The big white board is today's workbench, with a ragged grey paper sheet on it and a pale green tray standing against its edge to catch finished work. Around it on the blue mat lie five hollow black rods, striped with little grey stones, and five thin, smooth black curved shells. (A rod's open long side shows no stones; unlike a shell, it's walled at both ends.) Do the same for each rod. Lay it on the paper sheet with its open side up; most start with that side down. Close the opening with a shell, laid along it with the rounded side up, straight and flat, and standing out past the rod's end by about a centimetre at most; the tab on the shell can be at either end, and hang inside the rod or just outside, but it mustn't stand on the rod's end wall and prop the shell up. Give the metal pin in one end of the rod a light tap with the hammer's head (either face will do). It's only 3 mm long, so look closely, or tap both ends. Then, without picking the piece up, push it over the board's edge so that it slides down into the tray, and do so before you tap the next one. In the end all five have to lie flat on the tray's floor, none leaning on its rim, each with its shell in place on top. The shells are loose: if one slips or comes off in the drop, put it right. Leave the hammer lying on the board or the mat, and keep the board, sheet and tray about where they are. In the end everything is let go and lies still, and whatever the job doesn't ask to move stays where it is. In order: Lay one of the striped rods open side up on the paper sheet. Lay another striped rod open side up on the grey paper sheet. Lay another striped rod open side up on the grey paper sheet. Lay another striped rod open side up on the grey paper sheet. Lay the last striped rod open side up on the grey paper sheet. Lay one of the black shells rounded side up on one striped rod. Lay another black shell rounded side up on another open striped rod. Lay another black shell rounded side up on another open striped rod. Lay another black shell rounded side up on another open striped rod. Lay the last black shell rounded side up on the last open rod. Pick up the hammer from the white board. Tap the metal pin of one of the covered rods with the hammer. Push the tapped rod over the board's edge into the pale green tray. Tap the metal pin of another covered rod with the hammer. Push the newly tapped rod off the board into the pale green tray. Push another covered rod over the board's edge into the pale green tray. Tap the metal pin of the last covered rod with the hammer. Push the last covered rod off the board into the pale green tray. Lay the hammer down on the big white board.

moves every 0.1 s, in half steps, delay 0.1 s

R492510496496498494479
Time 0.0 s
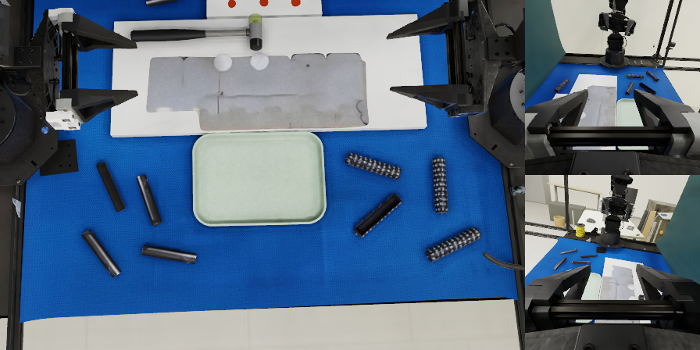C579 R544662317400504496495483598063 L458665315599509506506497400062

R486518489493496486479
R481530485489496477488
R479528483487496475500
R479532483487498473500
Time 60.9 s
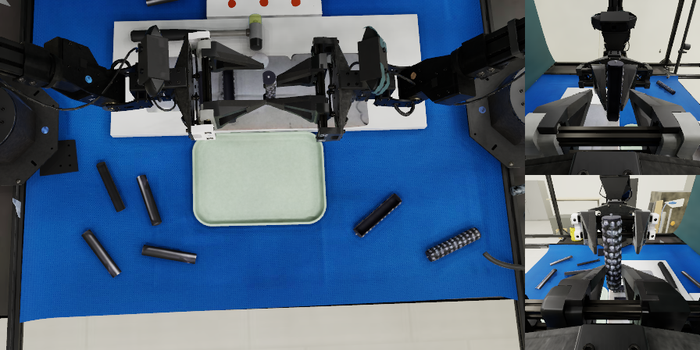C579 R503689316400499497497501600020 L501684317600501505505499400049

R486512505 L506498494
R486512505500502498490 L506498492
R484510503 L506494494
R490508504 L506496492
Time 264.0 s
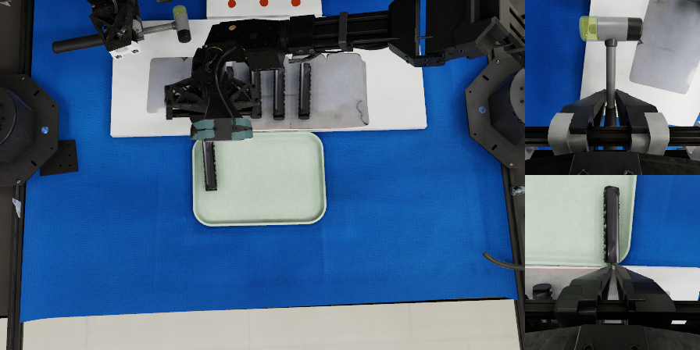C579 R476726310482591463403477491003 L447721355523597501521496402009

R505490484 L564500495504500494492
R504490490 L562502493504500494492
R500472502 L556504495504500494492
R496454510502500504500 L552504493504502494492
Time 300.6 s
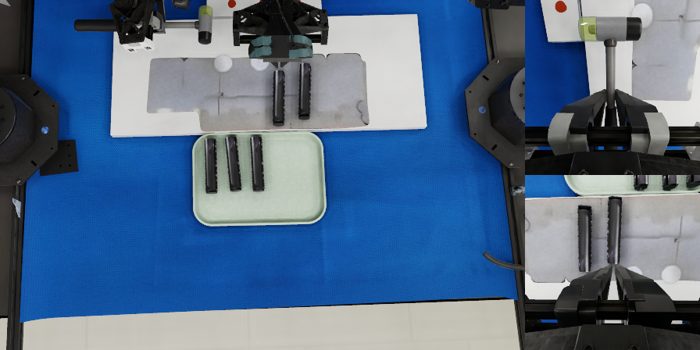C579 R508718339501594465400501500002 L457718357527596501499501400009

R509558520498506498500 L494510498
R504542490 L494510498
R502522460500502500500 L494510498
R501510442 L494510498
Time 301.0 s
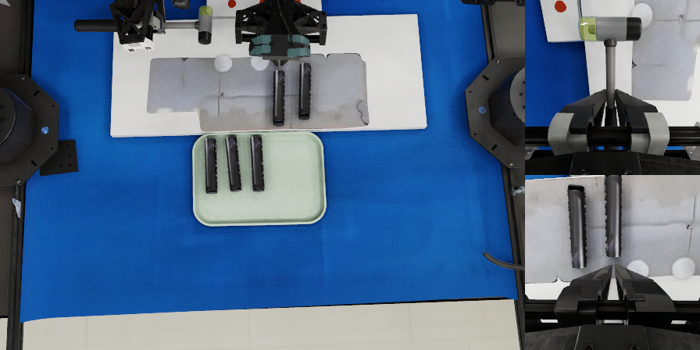C579 R509725342500594465400501503002 L457718357527596500499501400009

R499504428 L494510498
R499498428 L496510496
R499492434 L494508498
R501492442 L494510498
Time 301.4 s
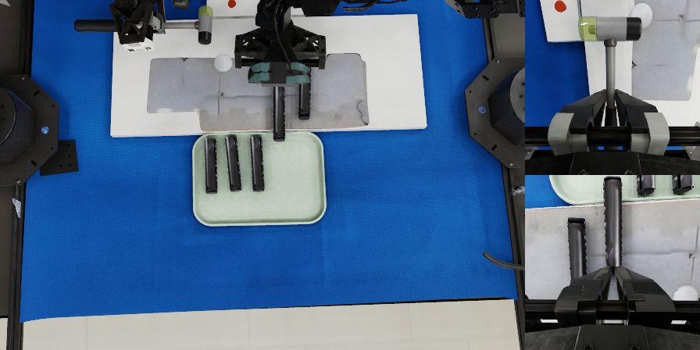C579 R509728331501594465400502503002 L457718357527596500499501400009

R503492448 L494510498
R502492454 L516506501
R502490454 L538502502
R500490454 L566498507498496500492
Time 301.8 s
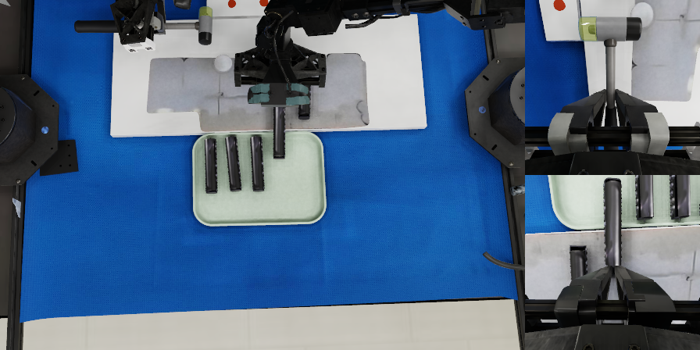C579 R508728324501594465400502503002 L458719357526597500500500400009

R500490454 L584494510498494500492
R504492466 L560496507
R504492468 L560498503500496500492
R504490464 L568498505500494500492
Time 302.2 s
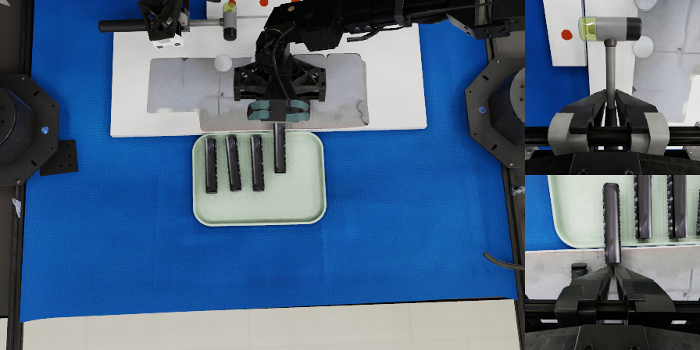C579 R508728318501594465400502502002 L468718358526597499503498400009

R504490458 L576500502
R502490456 L578500500500496500492
R504492460 L576502496500496500492
R504492466 L572504495500496498492
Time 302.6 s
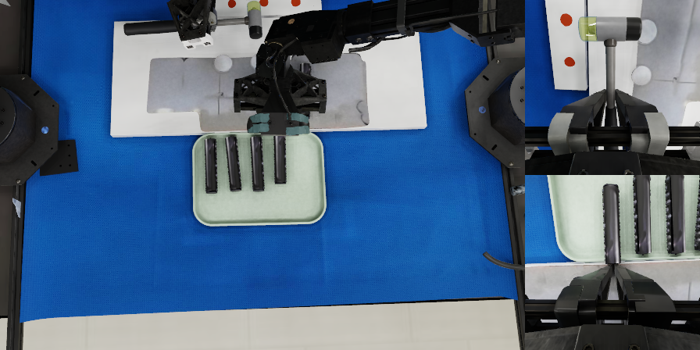C579 R508728313501594465400502502002 L480719358525597499508497400009

R503492472 L566506493500496498492
R503492474 L562506493500496498492
R503492482 L557508491
R503490486 L554510493500498498492
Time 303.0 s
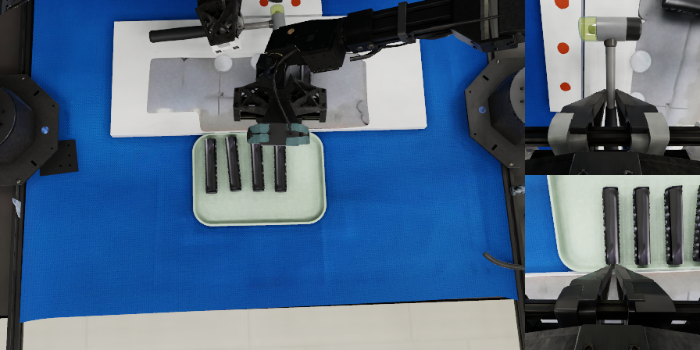C579 R508728309501594465400502502002 L489721356525597499511496401009

R502474498 L548510492
R498458508502500502500 L546510494502498496492
R498450500514498503500 L540512494
R499452488524498501500 L534514494
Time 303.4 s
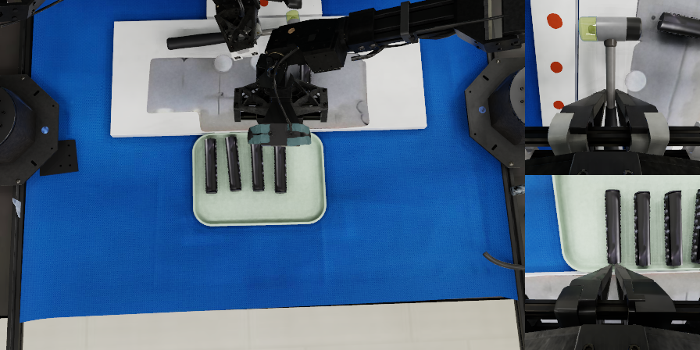C579 R509725309502594466400503502002 L497724355525597499512496401009

R499466484520496501500 L524506495
R499466478522494503500 L520504497
R495464486526498505500 L518504499
R494466490524500503500 L518504499
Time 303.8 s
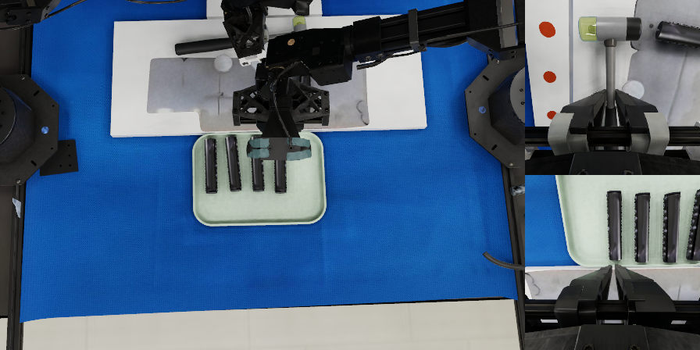C579 R509721308503598479400504502002 L500727354525597499512496401009

R495472486518498505500 L512502497
R494474492514498507500 L508504496502502498492
R494476494512500507500 L504506494502504500492
R494476492512500507500 L500510492
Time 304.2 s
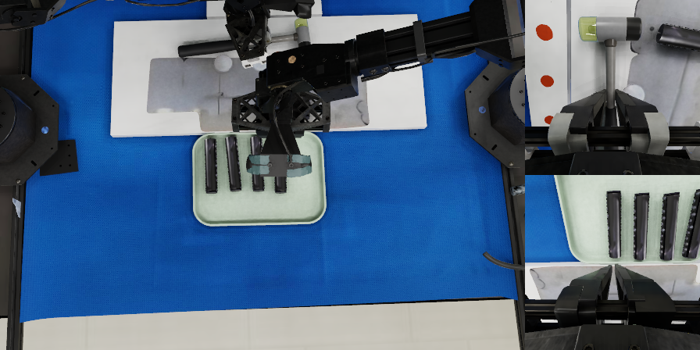C579 R509718307503599489400503502002 L501729354525597499512496401009

R494480492508500506500 L500504494
R496484494 L500504494
R496490498 L500498500
R498494498500500502500 L500494502500500500492
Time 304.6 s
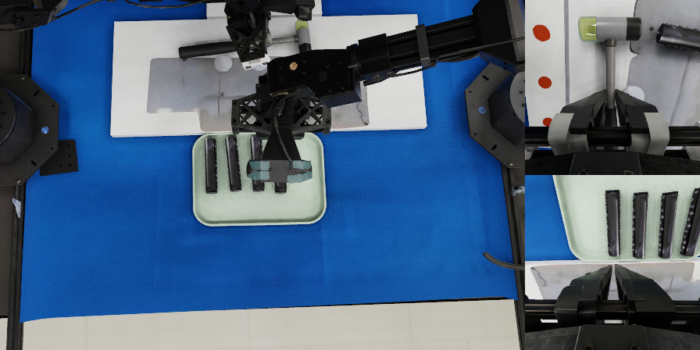C579 R509717307502600493400502502002 L501729353525597499512496401009

R498494498 L500494502
R500494498 L502496502
R498494496 L504494504
R498494498 L502494502
R498494496 L502496502
R498494498 L504494502
R498494498 L502496504
R498494498 L502494504
R498494498 L502496502
R498494498 L502494502
R498494498 L502494504
R498494500 L502494504
R498494498 L502494502
R498494498 L502494504
R498494498 L502494502
R498496498 L502494502
R498494498 L502494502
R498496498 L502494504
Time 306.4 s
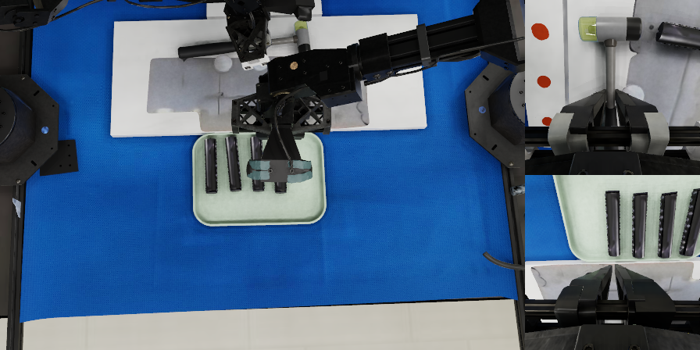C579 R509717307502600492400502502002 L501730353525597499512496401009

L502494504
L502494504
L502494504
L502494504
L504494504
L502494504
L502494504
L502496502
L502494504
L506486494504512496492
L513480487508524496492
L515478481510534496492
L517478475510540494492
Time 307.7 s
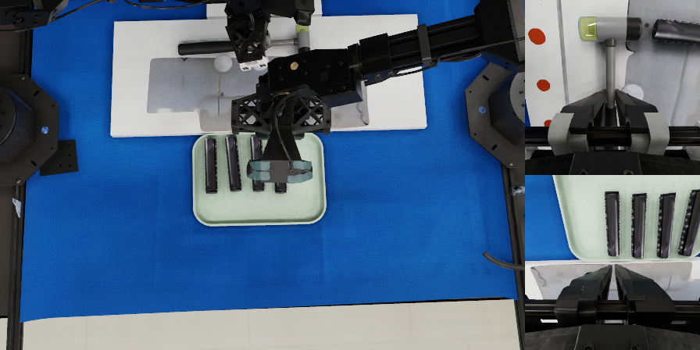C579 R508716306501600493400502502002 L501730353525597499507497400009

L515478481508530494492
L515480487504516496492
L508480504500492496492
L503480520496476496492
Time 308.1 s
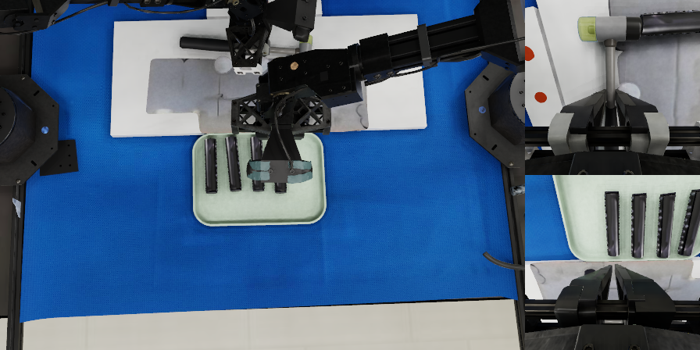C579 R508716307501600493400501502002 L501729350524597498490501400009

L506462534496476496492
L508444548498480494492
R509500518496500498500 L486440549502492496492
R516498535492500494500 L462442542504504496492
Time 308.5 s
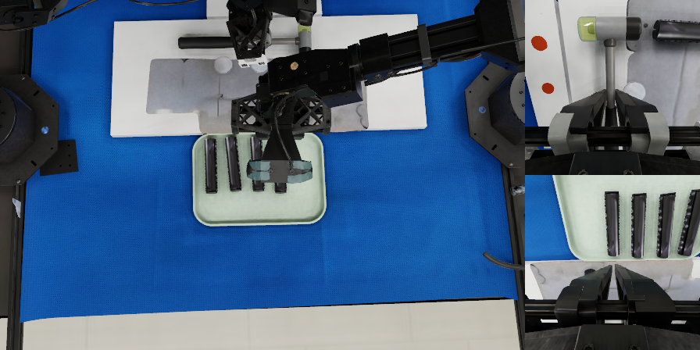C579 R508716306501600492400501502002 L501726354524597498501498400009

R523498559488502493500 L449452530504508496492
R528502575484504491500 L439466521502506496492
R528500577484504493500 L437476513
R531502572484504493500 L437482509
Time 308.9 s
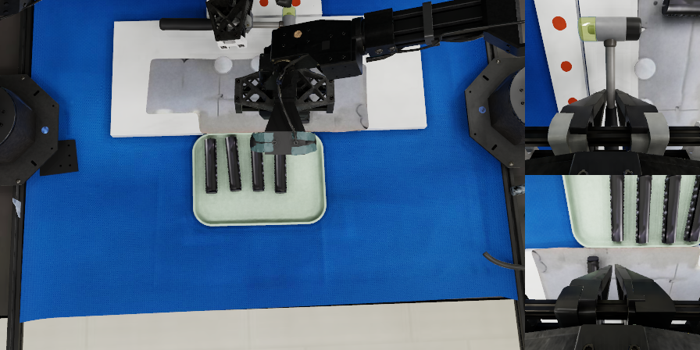C579 R510715313503599487400503501002 L494721358524597498497499400009

R531502564484504495500 L442484505502500498492
R531502556484502497500 L444488505
R530502551484502499500 L448490501
R530504549486502499500 L450492502
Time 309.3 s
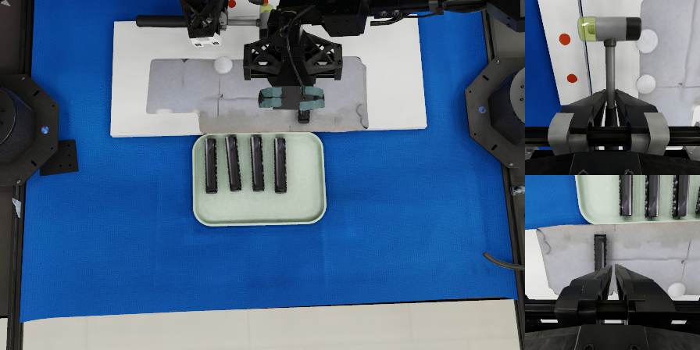C579 R514714326503597477400504502002 L482720359525597498496499400009

R530508543486502499500 L454494500
R530508540486502497500 L458496500
R524510537488502499500 L462498500
R520514535490504502500 L464498498
